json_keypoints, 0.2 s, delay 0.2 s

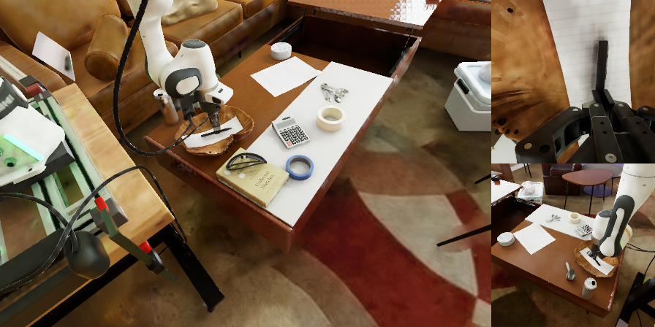R 470 49 27, -1 -1 -100, 41 91 -1, 9. Camera 149 -591 699, 35 51 -79, 76 -65 -9
{"arm": {"points": [471.1, 49.7, 146.8, 463.8, 35.4, 27.0, 475.5, 62.0, 26.7]}}

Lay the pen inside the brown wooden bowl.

{"arm": {"points": [471.3, 50.3, 144.7, 467.2, 40.8, 24.7, 475.2, 59.1, 24.7]}}
